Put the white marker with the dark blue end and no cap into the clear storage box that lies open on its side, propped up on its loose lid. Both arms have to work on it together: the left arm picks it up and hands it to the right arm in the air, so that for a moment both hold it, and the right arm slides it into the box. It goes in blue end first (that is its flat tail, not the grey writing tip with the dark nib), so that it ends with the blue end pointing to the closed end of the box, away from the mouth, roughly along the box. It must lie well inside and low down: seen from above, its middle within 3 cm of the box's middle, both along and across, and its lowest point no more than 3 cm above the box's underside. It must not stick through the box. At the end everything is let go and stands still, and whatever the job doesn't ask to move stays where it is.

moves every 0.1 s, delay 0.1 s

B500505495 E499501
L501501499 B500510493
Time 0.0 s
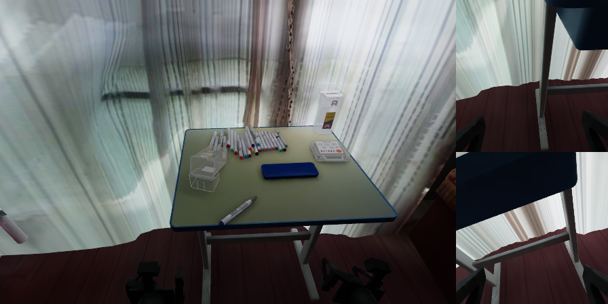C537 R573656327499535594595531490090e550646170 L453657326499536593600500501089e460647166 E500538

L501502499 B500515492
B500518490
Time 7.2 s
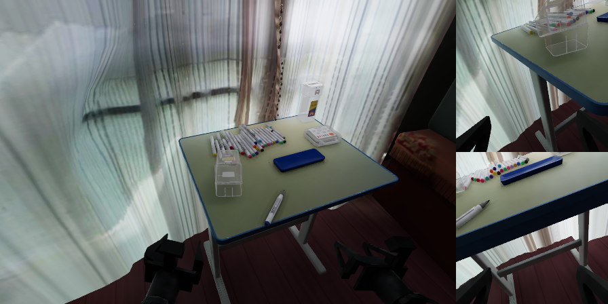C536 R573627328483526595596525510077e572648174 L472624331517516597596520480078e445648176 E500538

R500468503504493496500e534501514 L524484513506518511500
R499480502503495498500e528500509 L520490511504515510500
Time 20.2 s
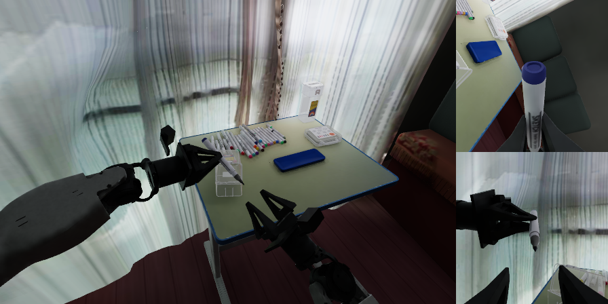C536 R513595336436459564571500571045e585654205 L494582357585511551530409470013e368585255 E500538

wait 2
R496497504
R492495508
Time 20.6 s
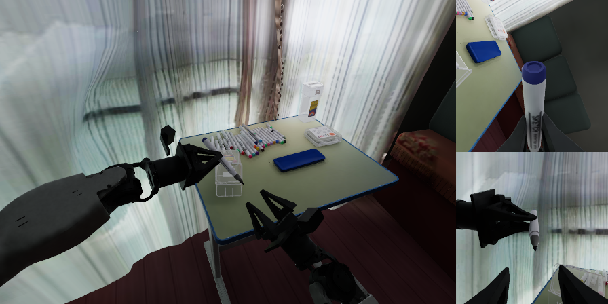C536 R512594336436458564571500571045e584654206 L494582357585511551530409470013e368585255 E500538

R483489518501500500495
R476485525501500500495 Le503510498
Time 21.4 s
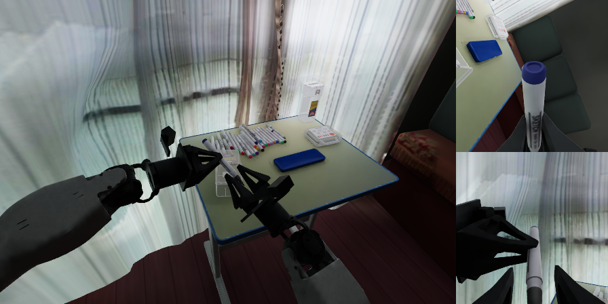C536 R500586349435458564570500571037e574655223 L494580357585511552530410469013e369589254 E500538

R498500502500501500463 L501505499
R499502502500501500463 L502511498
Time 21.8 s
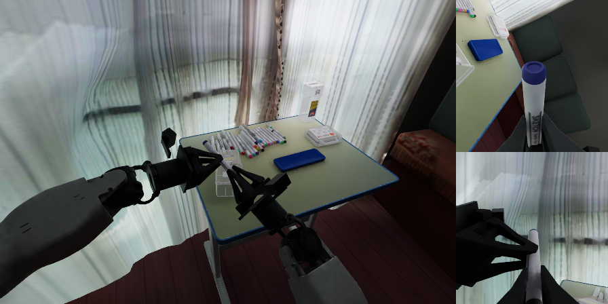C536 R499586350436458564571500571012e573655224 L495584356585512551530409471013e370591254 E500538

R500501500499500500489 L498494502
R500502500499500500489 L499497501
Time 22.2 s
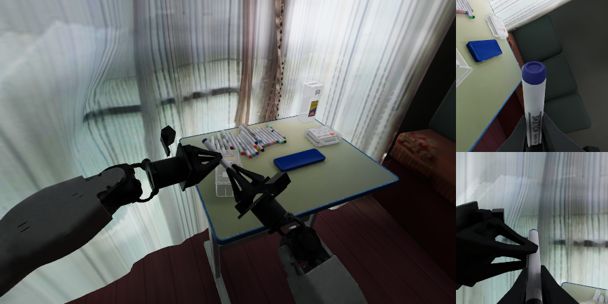C536 R499585350436457564571499571012e573655225 L494583356585512551530409470013e370591254 E500538

L500498500500500499528
L500498500500500500528
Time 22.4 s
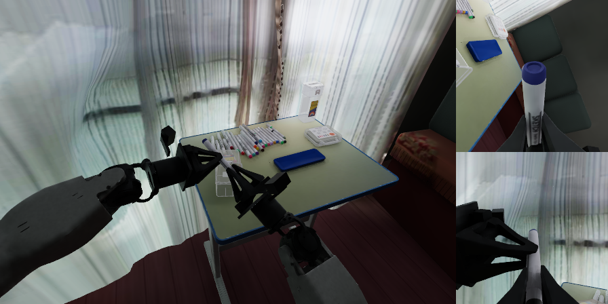C536 R499585350436457564571499571012e573655225 L494583356585512551530409470015e370591254 E500538

L500499500500500500524
L500503500499500500505
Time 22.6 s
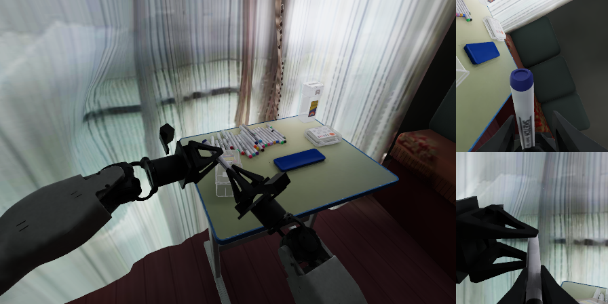C536 R499585350436458564571500571012e573655224 L494581357585510551529410469037e370591254 E500538

L500504499
L501503499
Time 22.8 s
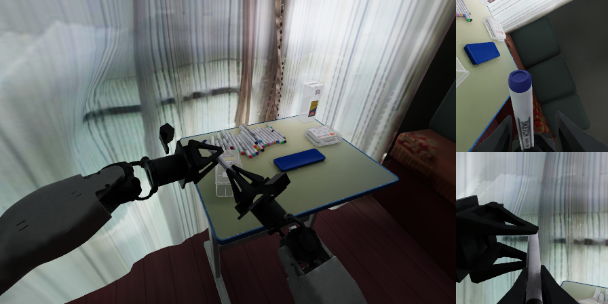C536 R499585350436458564571500571012e573655224 L494581357585510551529409469040e370591254 E500538

hold
L495499497
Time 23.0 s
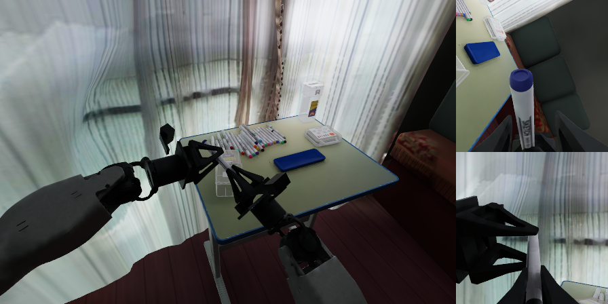C536 R499585350436458564571500571012e573655224 L494581357585510551529409470040e370591253 E500538

L490499494
R500500500500501499490 L477498487
R500501500 L467497482e481483467
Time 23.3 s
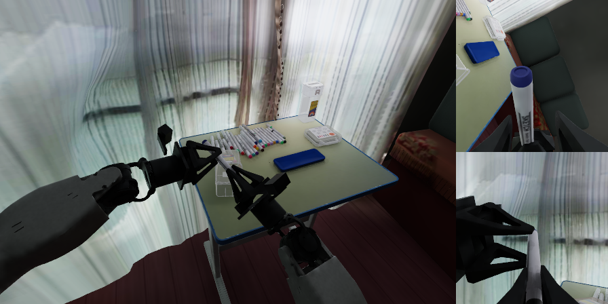C536 R499585350436458564571500571012e573655224 L491580355586509551528409469040e367588250 E500538

R501506499494505497490 L459498478e477475459
R501510497490509495490 L456501474e479479452
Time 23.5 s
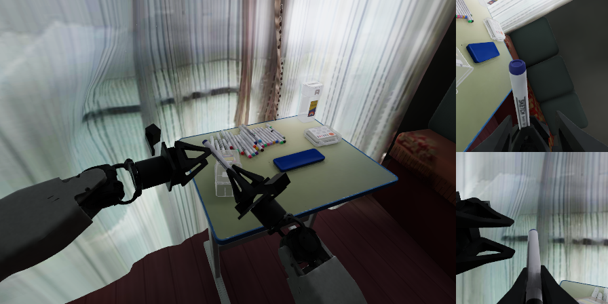C536 R500587351437461567573500568012e573655223 L484577352585508552528410468040e364585244 E500538

R501514492484514492490 L464507474498501502500e483484456
R501518490481517490490 L467506477e487489460
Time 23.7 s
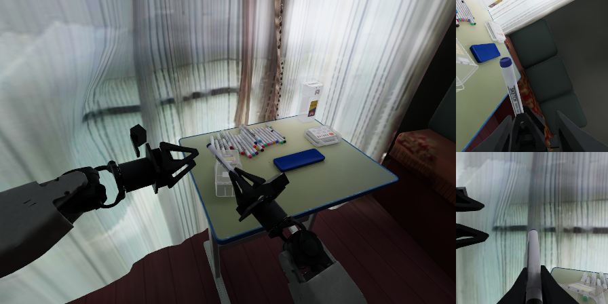C536 R501590350442473577580503560012e571656220 L479578349585510552530410469040e362583239 E500538

R500509492488511495490e490501488 L477504481e491492469
R501509493488512495490 L483506484e494495476
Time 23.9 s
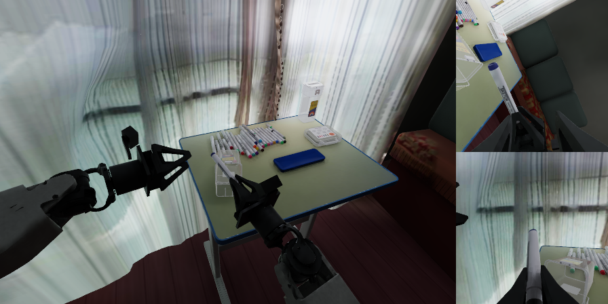C536 R501593349448483584585504553012e569656217 L477577348585509552529410468040e361582236 E500538

R502507497491509495490e497500500 L488507488e495496483
R502500497496504497490e509500506 L494507492e497498489
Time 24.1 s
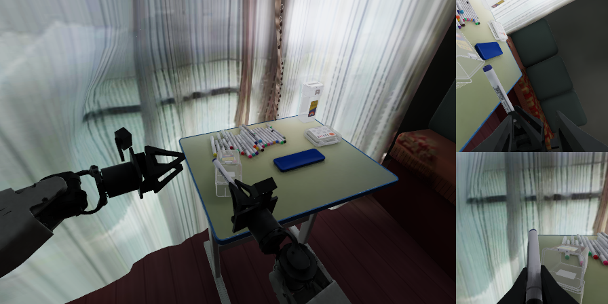C536 R501596348455492589589505546012e567656215 L474577346585510552529410468040e360582233 E500538

R497495498e518499511 L499508495e499499495
R502498501e522499513 L501504498e500500499
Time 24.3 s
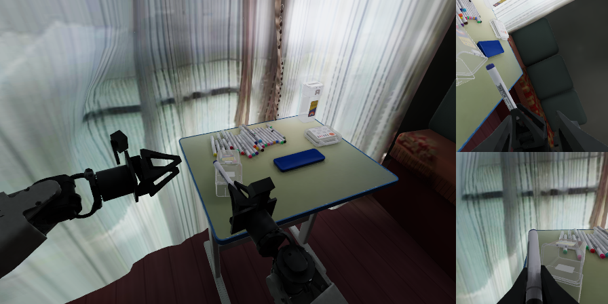C536 R500596347455494589589506545012e569656217 L473579345585511551530409470040e359581231 E500538

R504507499492509494490 L500500499
R502507497492508495490e496500503 Le500501499
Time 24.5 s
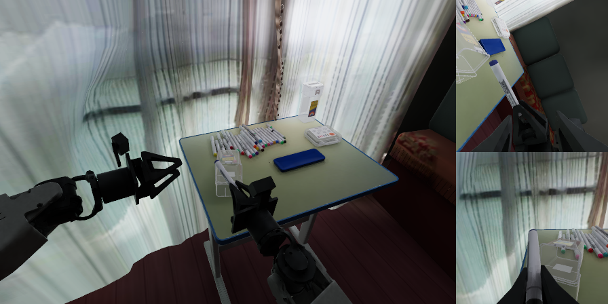C536 R503598348460499592592503540012e570656218 L473579345585511551530409470040e359581231 E500538

R496498496497503500490e503499507 Le500501499
R497496498e518498511 Le500501499
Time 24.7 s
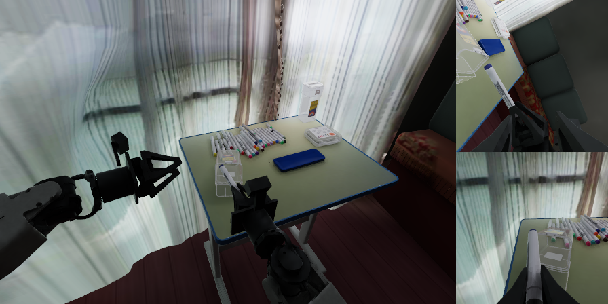C536 R500597346461502592592506539012e570656219 L472578345585510551530410469040e359581231 E500538

R505499502e523498514 Le500501499
R504506499492508495490
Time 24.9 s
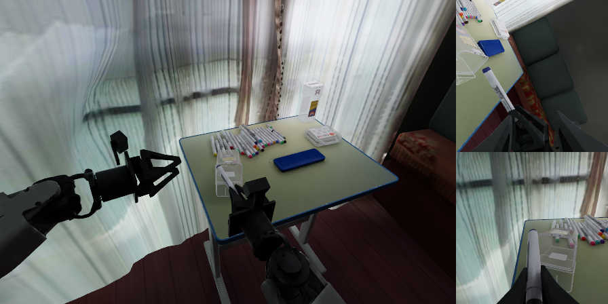C536 R502598347463502593593505537012e573656220 L472578345585511551530410469040e359581231 E500538

R501507498492507495490e493500507 Le501502499
R496500498496503499490e502499510 Le501502499
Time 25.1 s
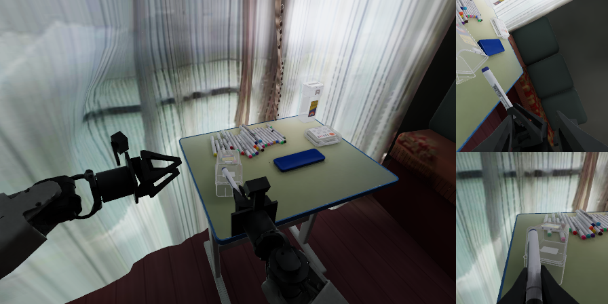C536 R503600347470511595595503530012e572655221 L473579344585511551530410469040e359581231 E500538

R496496498e517498514 Le500502499
R505498502e523497515 Le500500500
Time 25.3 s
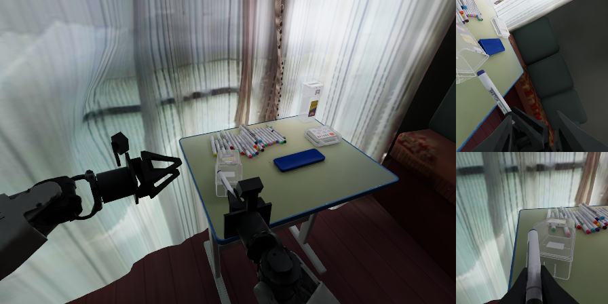C536 R500600346468511594595504532012e572655222 L473579344585511551530409470040e359582231 E500538

R505507499492509495490
R502507497492508496490e490500507 Le501502499
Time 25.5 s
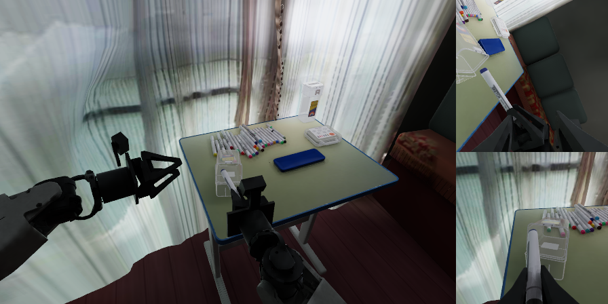C536 R503601347473514595596501527012e573655225 L473579344585511551530409470040e360582231 E500538

R497502497495504499490e499499510 Le501502499
R496504500495504499490
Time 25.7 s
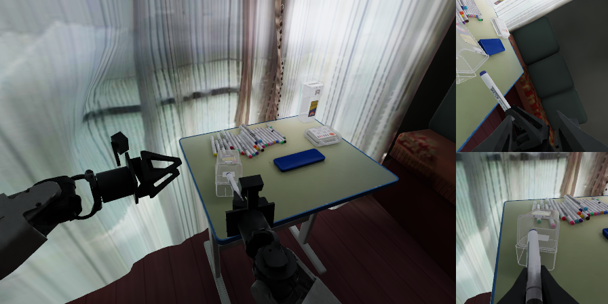C536 R500602345474519595597504526012e571655225 L472578345585511551530410469040e360582231 E500538

R506505505496506497490e500498511 Le501503499
R502503502498503498490e508498513 Le501503499
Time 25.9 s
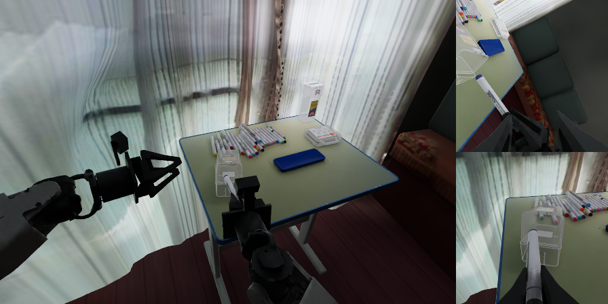C536 R504603346481522596598501519012e571655227 L473579344585511551530410469040e360582230 E500538

R497499500e517497515 Le501503499
R503505503495505497490
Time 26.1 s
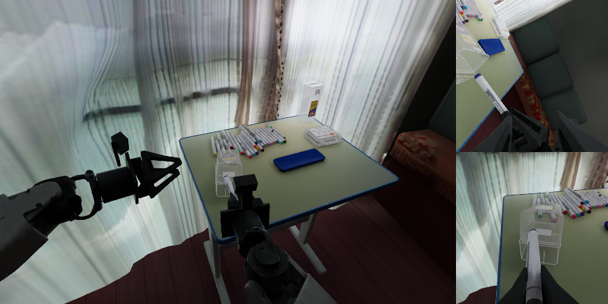C536 R501603346479523595598502521012e571655228 L473579344585511551530409470040e360583230 E500538

R503508507494506497490
R498507509495504499490
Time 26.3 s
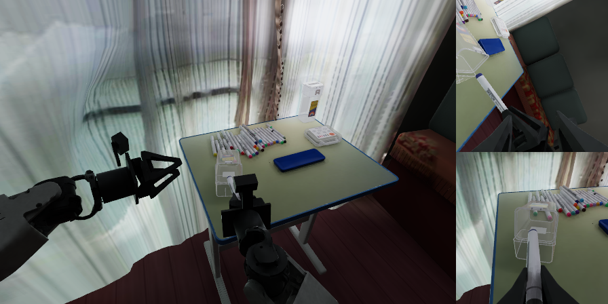C536 R504604347486527595599499515012e570655230 L473579344585511551530410469040e360583230 E500538

R496504507 Le504511498
R499502505 Le505514498
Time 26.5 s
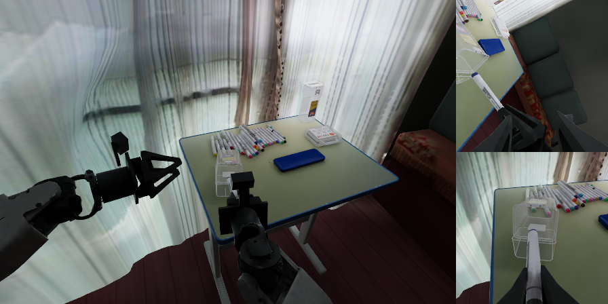C536 R502605348485528595599501515012e567654230 L472579345585511551531410469040e360584230 E500538

R501501503
R502501502e499500502 L501504499
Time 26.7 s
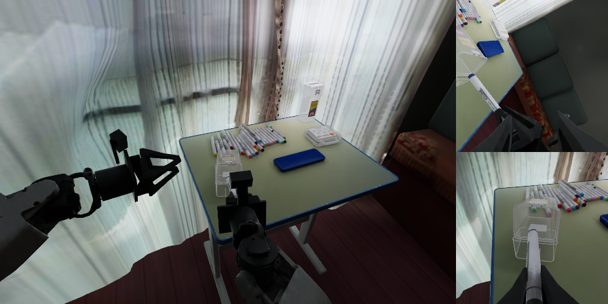C536 R502605349486528595599500515012e566654230 L473579344585510551529409470040e361586230 E500538

R501502501e499500501 L499498500
R501502500 L498496501
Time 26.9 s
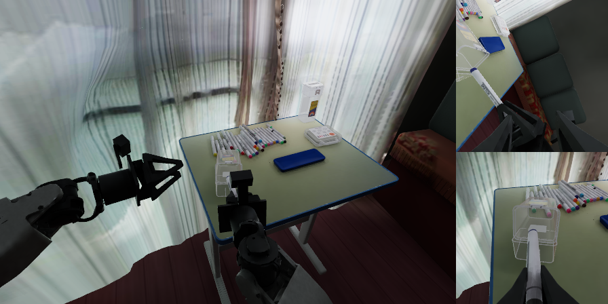C536 R502604350486528595599500515012e566654231 L473579344585511551529409470040e361586230 E500538

R500502499 L499498500
R501503500
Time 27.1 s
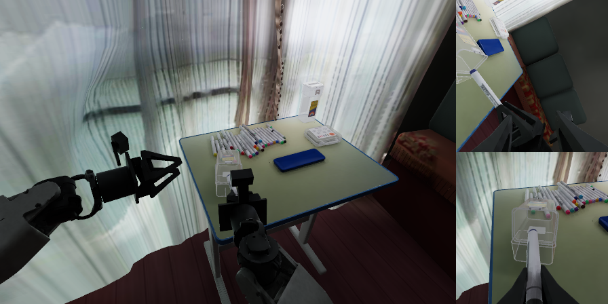C536 R502604350486528595599500514012e566654231 L473578344585510551529410469040e361586230 E500538

R501502500
hold
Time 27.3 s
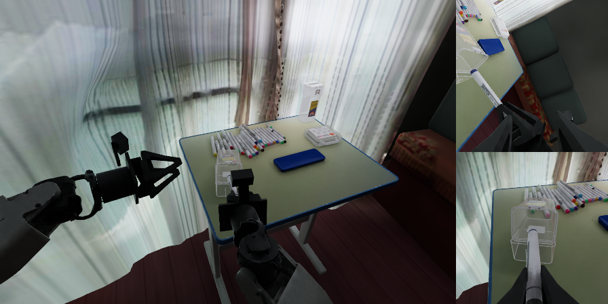C536 R502605350486528595599501514012e566654231 L473579344585511551530409470040e361586230 E500538

hold
hold
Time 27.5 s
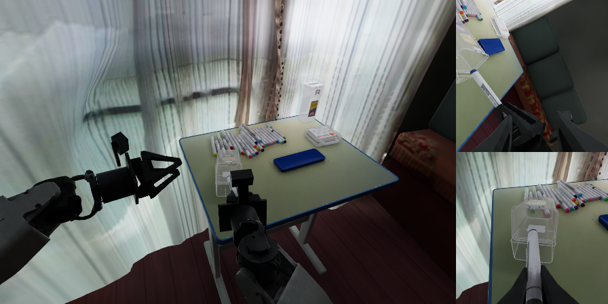C536 R502605349486529595599501514012e566654231 L473579344585511551530409469040e361586230 E500538

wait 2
R499500505
R499501510499501500490
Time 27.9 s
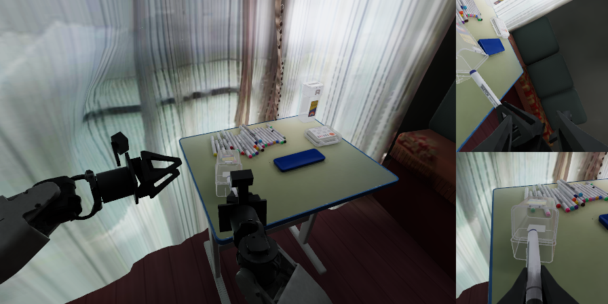C536 R502605350486529595599500514012e566654231 L473579344585511551530410469040e361586230 E500538

R497504523498502500490
R496506532497503500490
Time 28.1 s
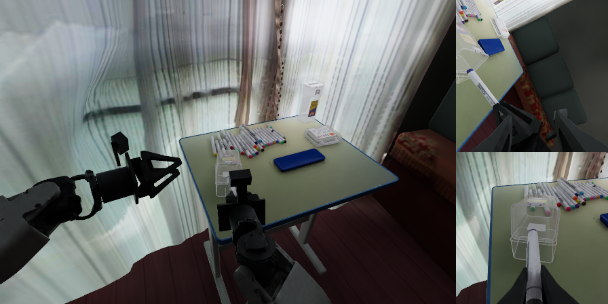C536 R502608353487531594599499514012e565654233 L473579344585511551530410469040e361586230 E500538

R494507539496505500490e470493522
R493508540496505500490e468492522
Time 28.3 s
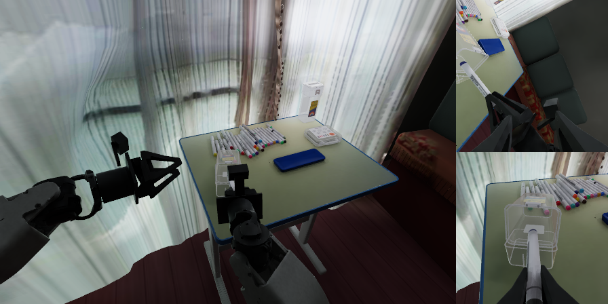C536 R502609358489533594599499511012e562653236 L473579344585511551530410469040e361586230 E500538

R492510539496505500490
R493510537497504500490
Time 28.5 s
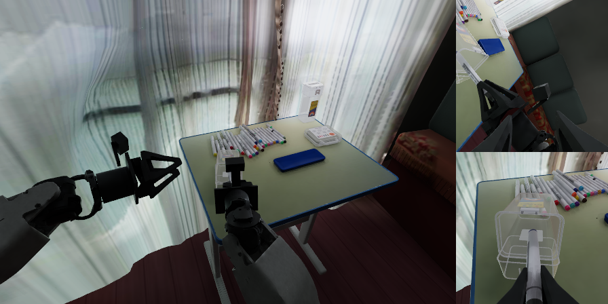C536 R500613367493537593600499507012e555651241 L473579344585511551530410469040e361586230 E500538

R496508533498504500490
R497505529498504501490
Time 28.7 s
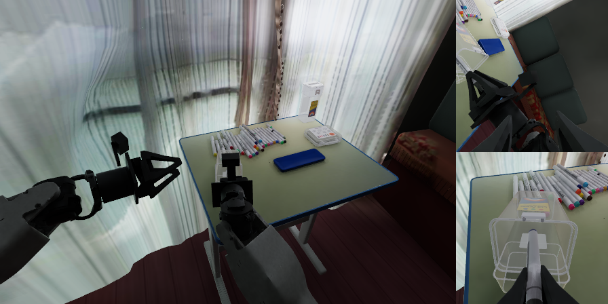C536 R499615372495539592600499506012e553650244 L473579344585511551530410469040e361586230 E500538

R497504523499503501490
R497503519
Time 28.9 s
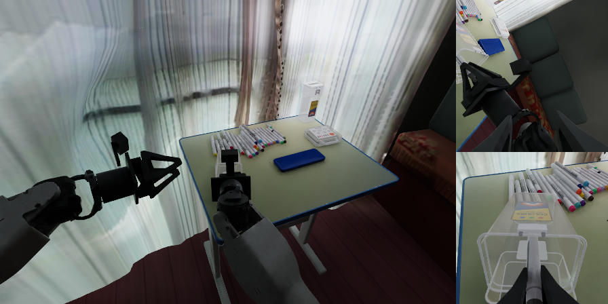C536 R499617378498540591600499503012e550649248 L473579344585511551530410469040e361586230 E500538

R498502514500501500490
R500501512
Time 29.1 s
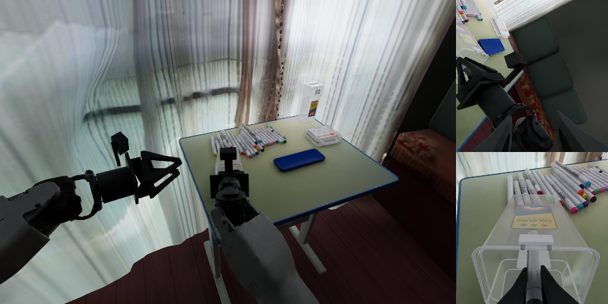C536 R499618381499540591600499502012e549648249 L473579344585511551530410469040e361586230 E500538

R499500507e502497509
R499499504e504498507
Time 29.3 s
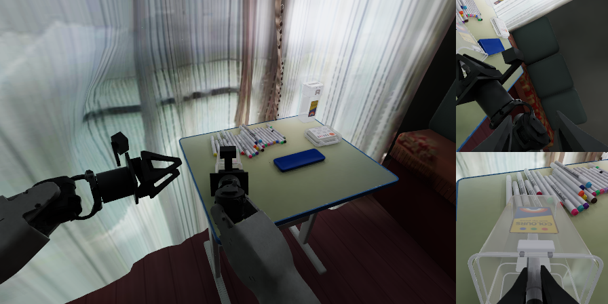C536 R499618383499541591600499502012e549647251 L473579344585511551530410469040e361586230 E500538

R500498503500501501514
R501498502500501501512
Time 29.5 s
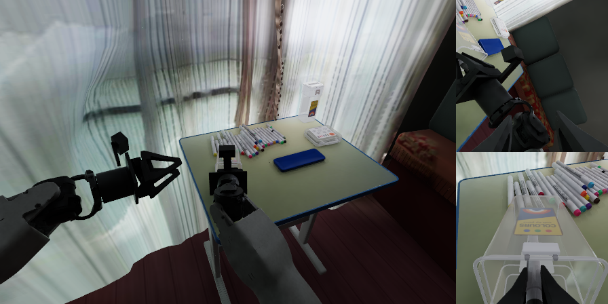C536 R498618383499541591600499502012e549647251 L473579344585511551530410469040e361586230 E500538

R500498501500500501510
hold
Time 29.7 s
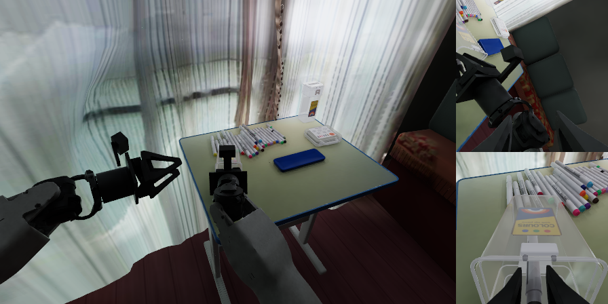C536 R498618383499541591600499501023e550647252 L473579344585511551530410469040e361586230 E500538

R501498501
hold
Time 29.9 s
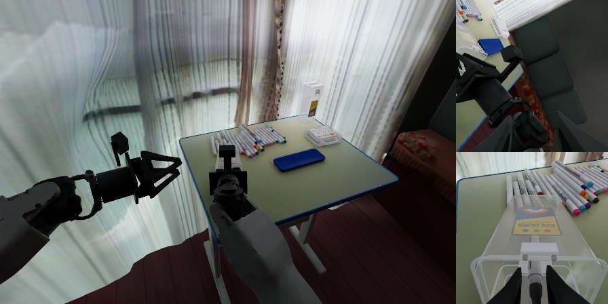C536 R498618383499541591600499501023e550647252 L473579344585511551530410469040e361586230 E500538

R501497497
R500496493501499500500
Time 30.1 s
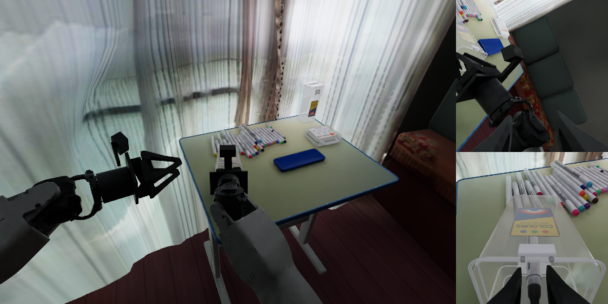C536 R499618383499541591600499501023e550647252 L473579344585511551530410469040e361586230 E500538

R502492482502498500500
R503488472503497500500
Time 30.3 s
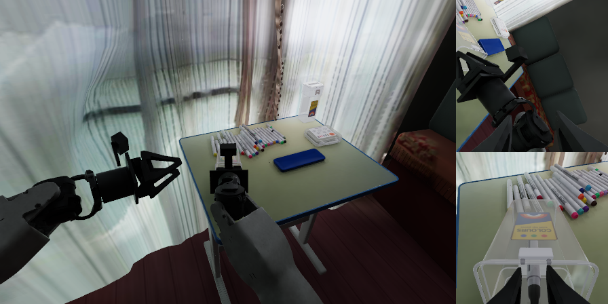C536 R499614381498539592600501502023e550648250 L473579344585511551530410469040e361586230 E500538

R504489464503495499500
R505489461502495499500
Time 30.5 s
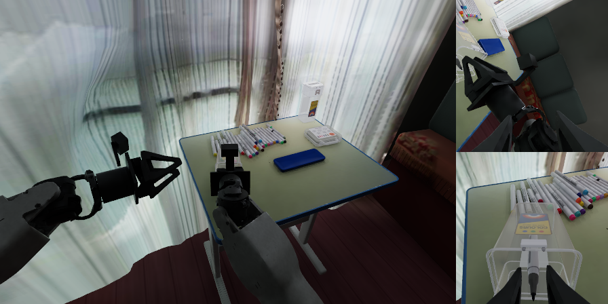C536 R499612374495537593600501505023e553649247 L473579344585511551530410469040e361586230 E500538

R506492471502497500500
R504496482501498500500
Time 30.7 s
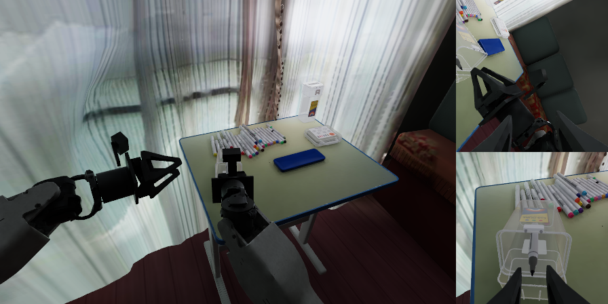C536 R500609369493535593600501507023e555650245 L473579344585511551530410469040e361586230 E500538

R501501492
R501502496
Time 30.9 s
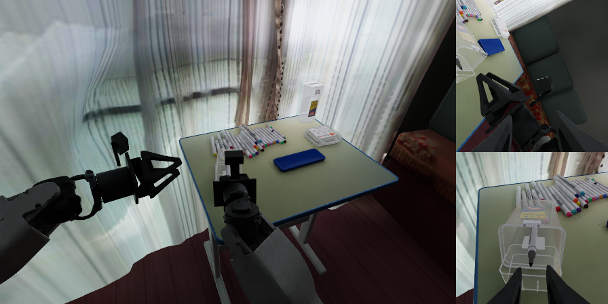C536 R500609367492534594600501508023e556651243 L473579344585511551530410469040e361586230 E500538

R500502498
R499502498
